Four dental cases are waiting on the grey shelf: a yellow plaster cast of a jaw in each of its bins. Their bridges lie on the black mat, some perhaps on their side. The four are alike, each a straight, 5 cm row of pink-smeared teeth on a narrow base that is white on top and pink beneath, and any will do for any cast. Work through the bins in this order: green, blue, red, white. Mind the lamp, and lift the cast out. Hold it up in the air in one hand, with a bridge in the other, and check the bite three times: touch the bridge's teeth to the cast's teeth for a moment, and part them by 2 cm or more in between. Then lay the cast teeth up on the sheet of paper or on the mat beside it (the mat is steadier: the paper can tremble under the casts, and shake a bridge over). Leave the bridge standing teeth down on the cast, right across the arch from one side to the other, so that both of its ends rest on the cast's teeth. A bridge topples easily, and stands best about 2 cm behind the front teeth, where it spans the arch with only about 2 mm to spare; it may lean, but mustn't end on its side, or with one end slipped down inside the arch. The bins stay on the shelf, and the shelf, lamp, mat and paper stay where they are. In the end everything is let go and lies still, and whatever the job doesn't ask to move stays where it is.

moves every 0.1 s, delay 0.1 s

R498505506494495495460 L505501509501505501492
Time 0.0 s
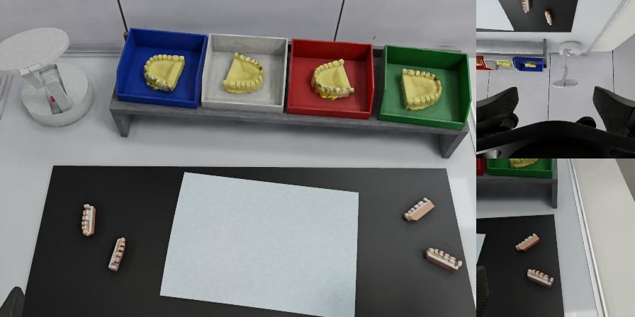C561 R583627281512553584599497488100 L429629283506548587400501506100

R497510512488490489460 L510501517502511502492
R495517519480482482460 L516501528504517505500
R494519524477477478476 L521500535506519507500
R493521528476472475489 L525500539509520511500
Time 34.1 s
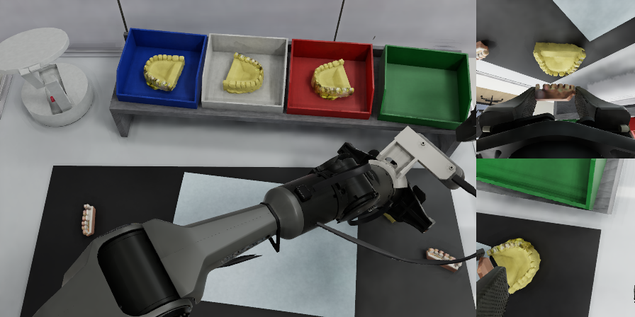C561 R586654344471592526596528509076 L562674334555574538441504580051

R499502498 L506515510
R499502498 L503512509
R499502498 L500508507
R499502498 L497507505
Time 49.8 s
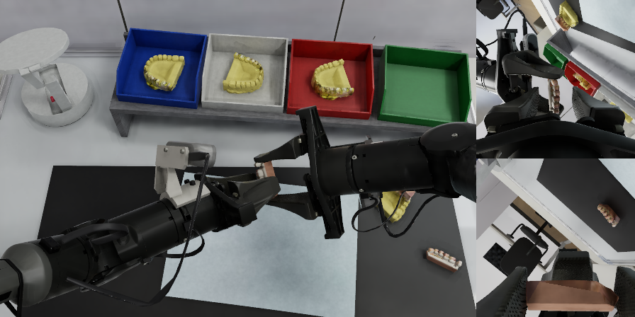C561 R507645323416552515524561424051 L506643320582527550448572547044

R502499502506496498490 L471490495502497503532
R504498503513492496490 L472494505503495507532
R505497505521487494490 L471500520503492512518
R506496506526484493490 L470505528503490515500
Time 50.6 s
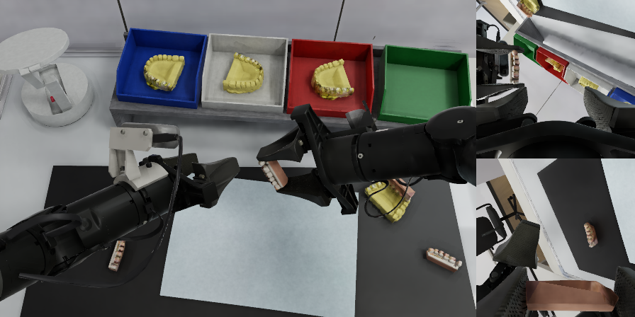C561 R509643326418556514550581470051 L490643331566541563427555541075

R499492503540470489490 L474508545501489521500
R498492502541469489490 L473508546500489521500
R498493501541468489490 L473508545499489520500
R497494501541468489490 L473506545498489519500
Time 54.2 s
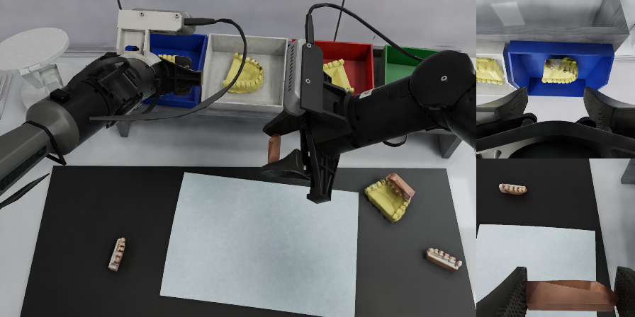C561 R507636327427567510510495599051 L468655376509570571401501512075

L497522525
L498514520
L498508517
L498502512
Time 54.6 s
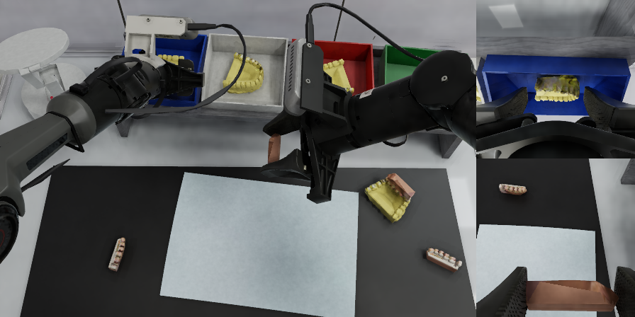C561 R507636327427567510510495599051 L467663382508571570401501511075

L498499509
L498496506502499500495
L498495505502499500495
L498494504
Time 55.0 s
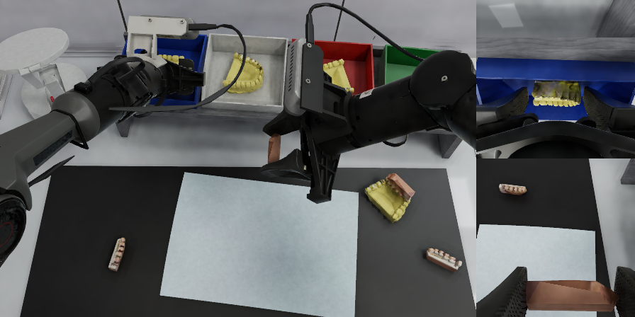C561 R507636327427567510510495599051 L467664383508570570401501511071

L498495504
L497495503
L497495503
L497495503501500500476
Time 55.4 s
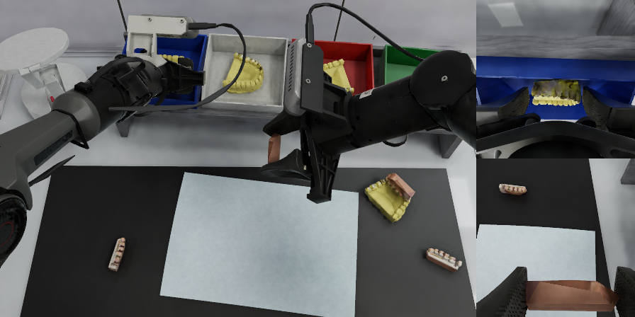C561 R507636327427567510510495599051 L467664383508570571401501511070

L497495503501500500476
L497495503501500501486
L498495503501500500486
L498495503501499500486
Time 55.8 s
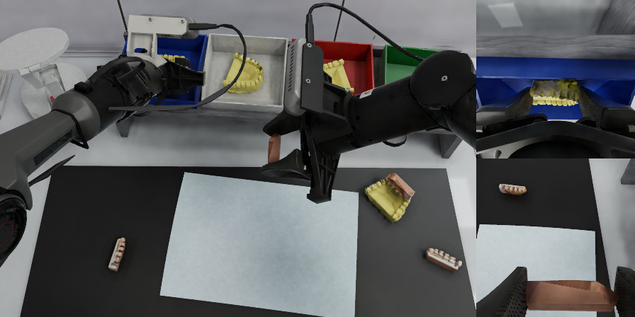C561 R507636327427567510510495599051 L467664383508570571401500512061

L499490503
L500485502
L500477501
L501470500
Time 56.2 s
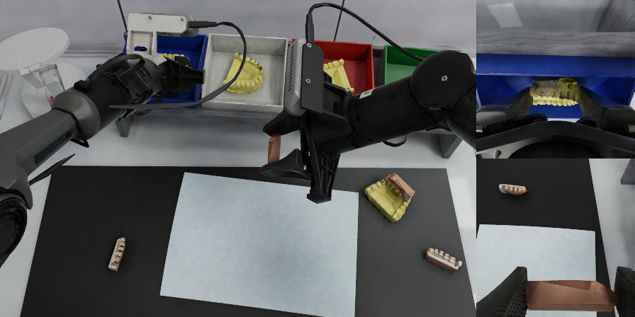C561 R507636327427567510510495599051 L467663384507571570401500511061

L510465489505505499490
L519462478508510498490
L529466464511517497490
L536471455513522497490
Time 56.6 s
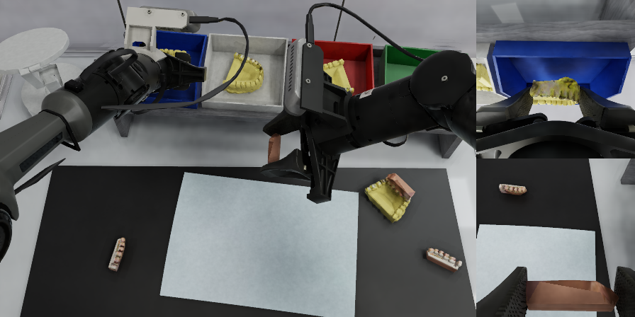C561 R507636327427567510510495599051 L471655378514568572402500519061

L541480445513529498490
L545486439512534498490
L547494432509539498490
L547499427507541498490
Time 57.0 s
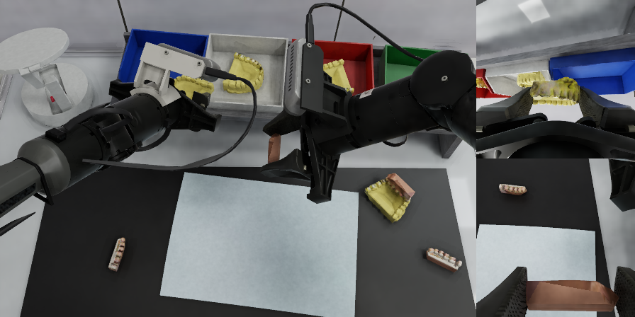C561 R507636327427567510510495599051 L483653358540560569414499551061

L544504424503541497490
L541506422501540496490
L534505429498535496490
L529504435497531496490
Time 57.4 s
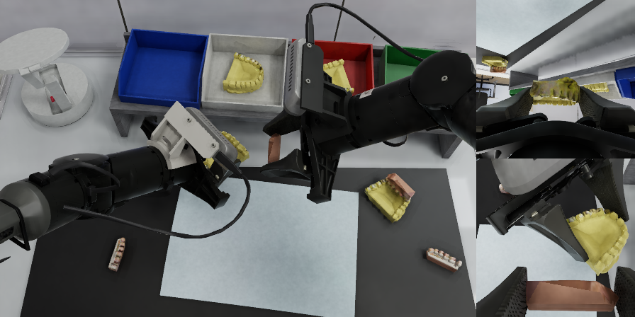C561 R507636327427567510510495599051 L496657334568558545444501583061

L518500459498520497490
L509497478499511498490
L503494493500503498490
L501494497
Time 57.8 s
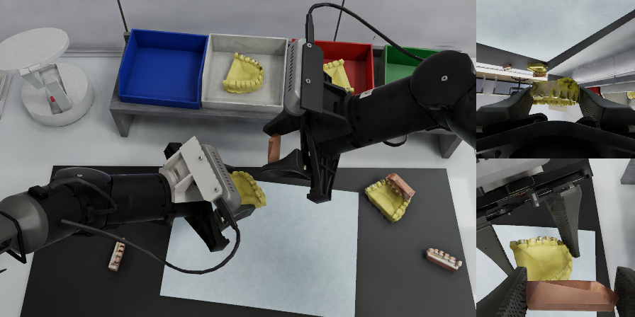C561 R507636327427567510510495599051 L500659324575558531459504591061

L500494499
L500494499
L501494499
L501494499
L500494499
L500494499
L501494499
L501493499
L501493499
R493508500501505500490 L501494499
R485516500502510500490 L501494500
R482520500503514500490 L501493499
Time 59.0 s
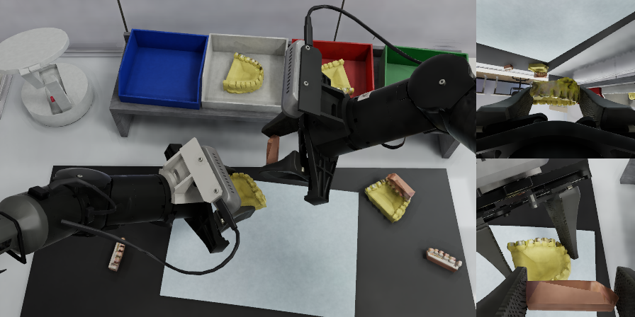C561 R505638327427567514513494599051 L500659324575558531459505591061

R482519502503515500490 L501493499
R491524504503511500490 L501494499
R500529506502506501490 L501494499
R505532506 L501494499
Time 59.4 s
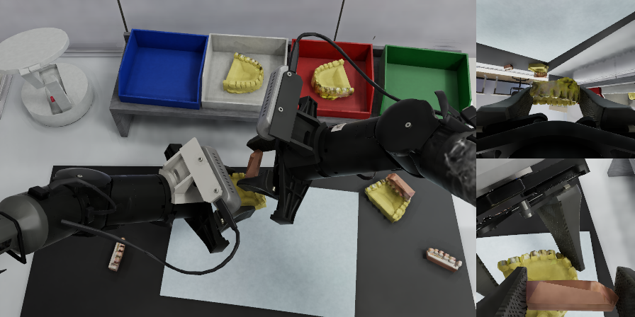C561 R501645327429566525526492596051 L500659324575558531459505591061

R505533505 L501493499
R506529505 L501494499
R506525505 L501495499
R506519504 L501494500
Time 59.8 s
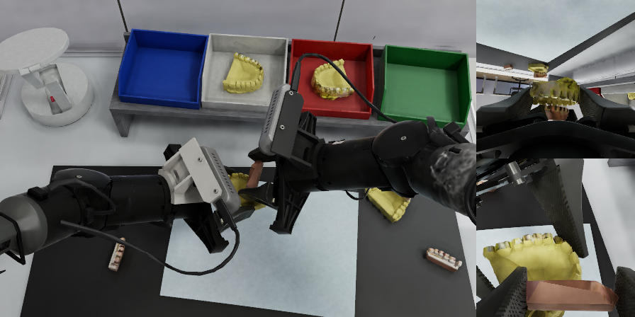C561 R501652327428565525526491596051 L500659323575559531459505591061

R506516503499501497490 L502492500
R507515503499501496490 L503491501
R507515502499500496490 L503491500
R503491500499500496490 L503491501
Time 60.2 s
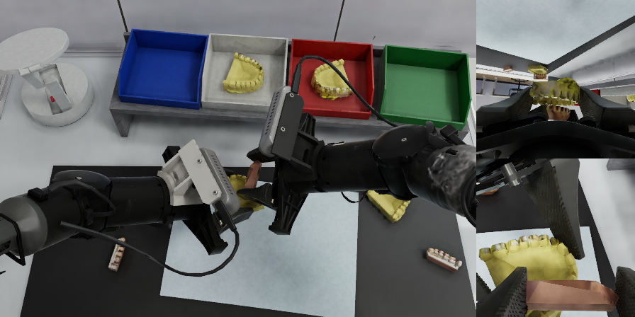C561 R501653327427564526526491596051 L499660323575559531459505591061

R499468499499500496490 L503491501
R497455499499500497490 L503491501
R493448499 L502491501
R495465497 L502492502
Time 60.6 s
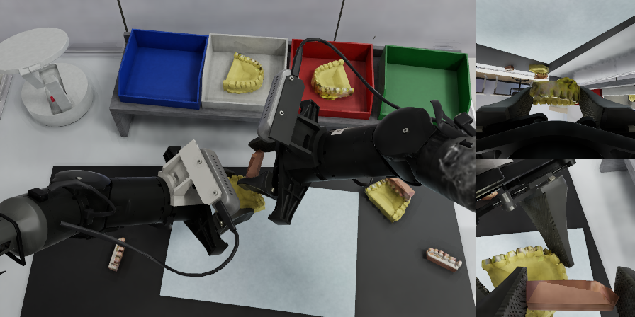C561 R500642328430566527528492596051 L500659323575558530459505591061

R498484498 L502493502
R502513500 L502494502
R505533502 L502494502
R507543503 L501494502
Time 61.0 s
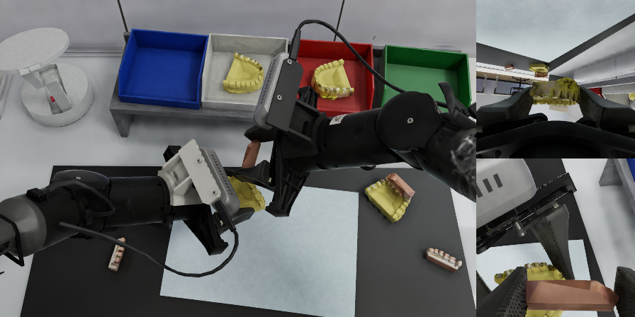C561 R500641326429566524526492596051 L500659323576558530459505591061

R509547505 L501494502
R508539506 L501496501
R507533506 L501496501
R505520505 L501497501
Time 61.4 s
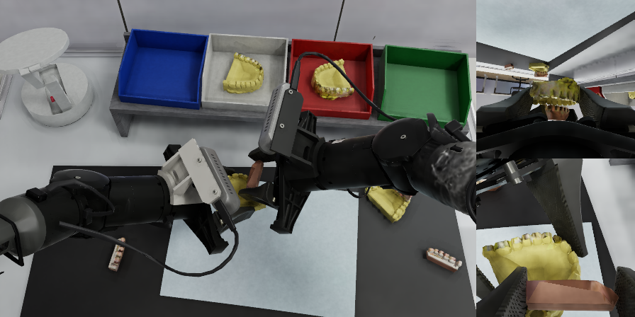C561 R501652327428565525526492596051 L500659323575558531459505591061

R506518503 L502495500
R507517502499501496490 L503494500
R507517501499501496490 L503494499
R504494500499500496490 L503494499
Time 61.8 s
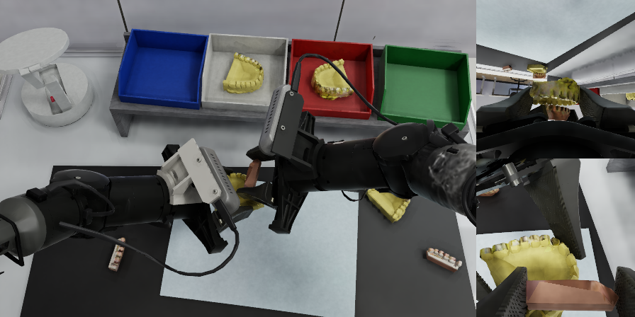C561 R501652328427563526526491596051 L499659324575559531458504591061

R500470498499500496490 L503494499
R498457498499500496490 L503494500
R493449499 L502495501
R494466498 L501497501
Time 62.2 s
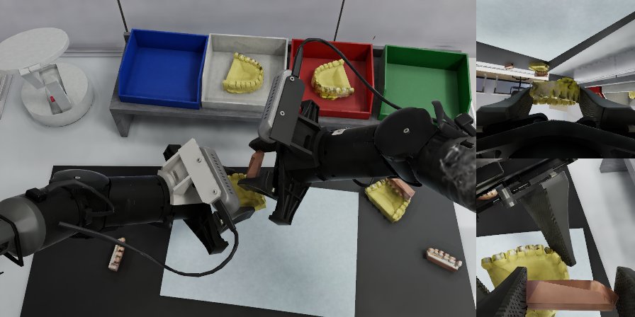C561 R501642328430566527528491596051 L500658323576557531459505591061

R497484498 L500498501
R503513499 L500498501
R506533501 L500498501
R507543502 L500498501
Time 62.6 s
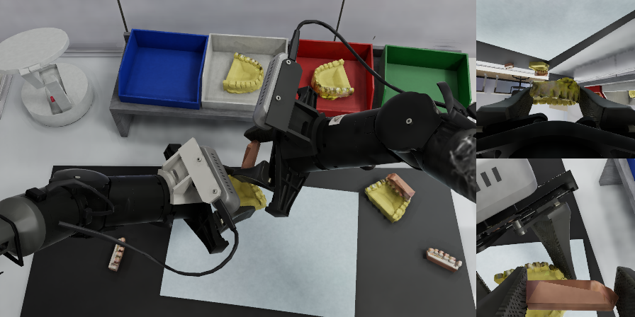C561 R500641326429566524525492596051 L500658323576557531459505591061

R508546505 L500498501
R508539507
R507533507
R506521506 L500498501
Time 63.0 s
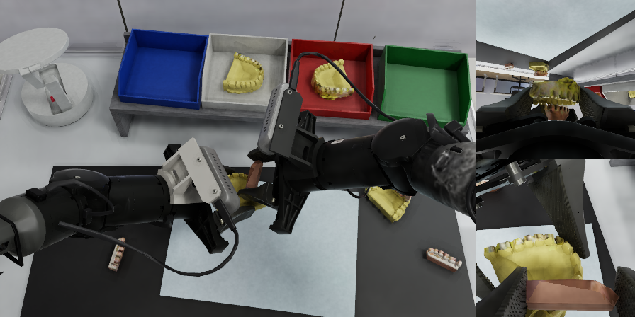C561 R501651327428565525525491596051 L500658324575558531459504591061

R507519503 L502497500
R508518502498501496490 L503496498
R508518502498501496490 L503496498
R505498500498501496490 L503496498
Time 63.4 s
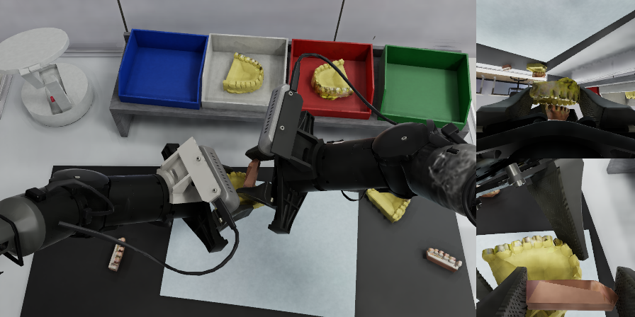C561 R500652327427563526525490596051 L499659324575558532458504591061

R502477499498501496490 L503496498
R500465499499501496490 L503497498
R497457500
R496469499 L499503501
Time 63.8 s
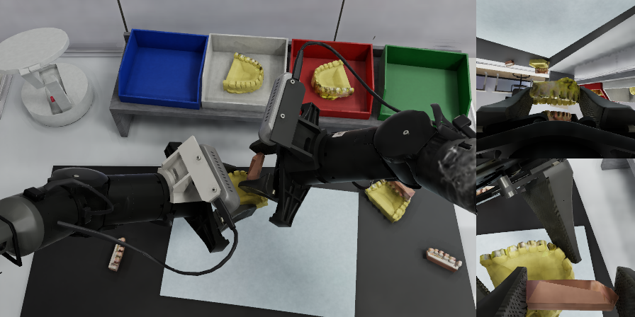C561 R501644328430566527529491595051 L501656323577556531460505592061

R497484498 L498504501
R499495499 L498504501
R499497500 L498505501
R499497500 L498505501
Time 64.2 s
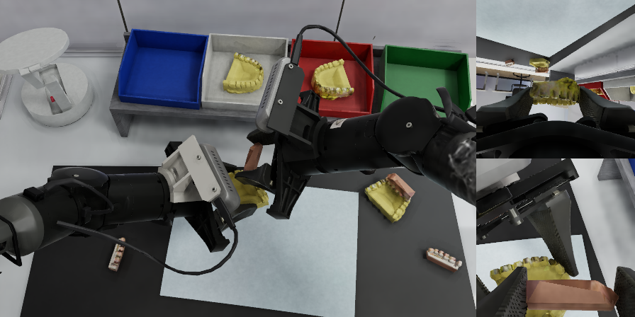C561 R501641327431567526528492596051 L501656323577556531460505592061

R499496500 L498505501
R499497501 L498505501
R499496501 L498505501
R499496501 L498505501
R499496501 L498505501
R499497501 L498505501
R499497501 L498505501
R499498500 L498505501
R499498500 L498505501
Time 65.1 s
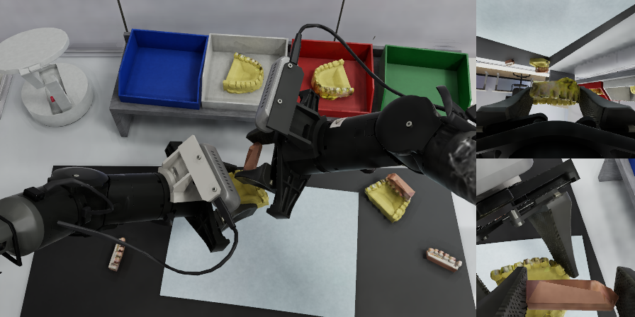C561 R500640327430567526528491596051 L501656323577556531460505592061

R499498500 L498505501
R497500501 L485512506499497504490
R495502502500500500490 L473519512499494505490
R493505503499502500490 L458528517498491507490
R491509504498503499490 L447536520497488508490
R489511506498504499490 L441539520496486509490
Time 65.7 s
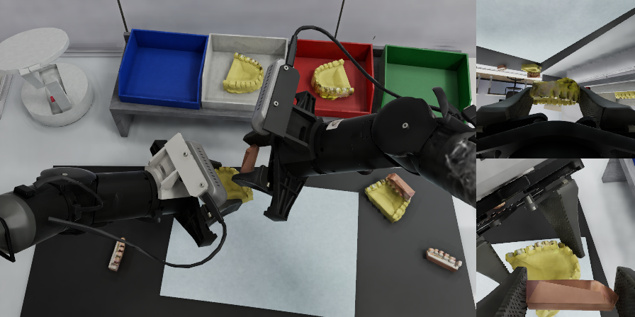C561 R499641327430567525528493596051 L491661328572560536453503588061

R488512508499505499490 L438540520496485509490
R488513509500505499490 L438539518496485508490
R488513509500505499490 L438539517495485507490
R488513509500506499490 L445537513495486506490
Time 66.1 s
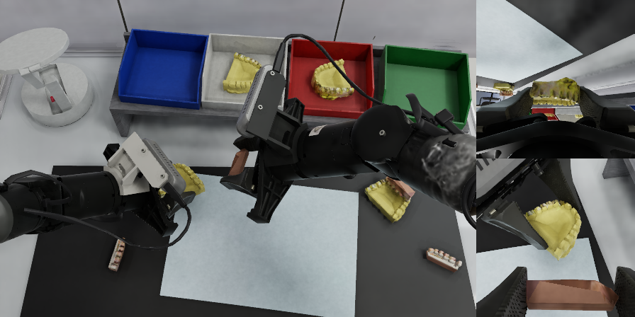C561 R495645328433569527532494595051 L472672335560567545439501579061

R488512509499506500490 L451536511495487505490
R487512509499507500490 L469533505497491504490
R487512509500507500490 L484530500498496502490
R487512508500507500490 L493525497
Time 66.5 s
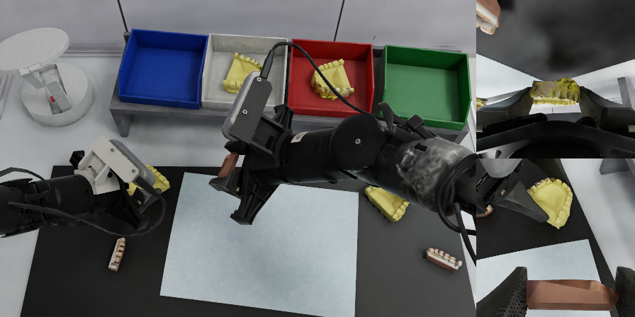C561 R491649329435569530538495593051 L460682339551571549430500572061

R487513508500507500490 L497521497
R487512509500507500490 L499516497
R487512509501507500490 L499513497
R487512509501507500490 L499509496499500499516
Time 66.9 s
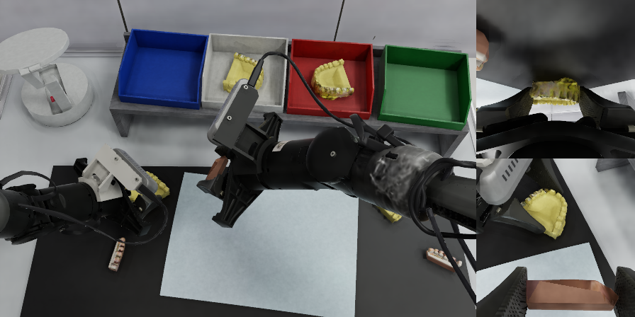C561 R487653330437570534544496590051 L460687339551570550430500572061

R487512508501506500490 L498508495498500500516
R487512508501507500490 L497508494498500500512
R487512509501507500490 L497507494
R487512509501508501490 L496498493
